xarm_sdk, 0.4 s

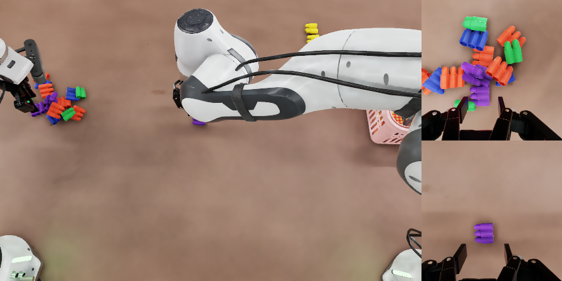R 423 41 68, -3 0 -100, 2 -100 0, 62. L 443 535 59, -3 1 -100, -92 -39 2, 51. Camera -2 0 892, 38 1 -93, 3 -100 0
right.set_servo_cartesian([423.2, 41.0, 67.8, -179.7, 1.7, 1.2])
right.set_gripper_position(579)
left.set_servo_cartesian([442.9, 534.9, 58.7, 178.6, 1.5, -67.0])
left.set_gripper_position(478)

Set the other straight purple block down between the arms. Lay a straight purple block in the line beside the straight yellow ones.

right.set_servo_cartesian([428.7, 44.9, 62.8, -180.2, 0.3, 2.2])
left.set_servo_cartesian([450.8, 537.2, 62.3, 179.9, -0.2, -65.7])
left.set_gripper_position(482)
